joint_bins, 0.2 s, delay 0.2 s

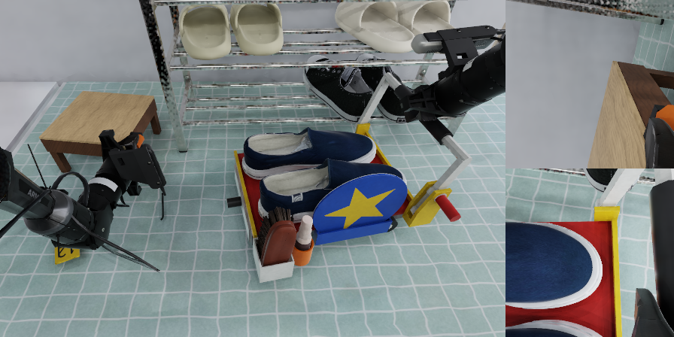R joints 5 98 -82 5 44 -8, 450 -240 205, 56 10 -82, 19 -98 1, 26. L joints -1 120 -45 5 -65 80, 499 285 100, 99 -7 -11, -12 -12 -99, 19. Camera 6 48 538, 69 0 -72, -1 -100 -1

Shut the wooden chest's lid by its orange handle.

128 128 128 128 128 128 66 128 128 128 128 128 127 102
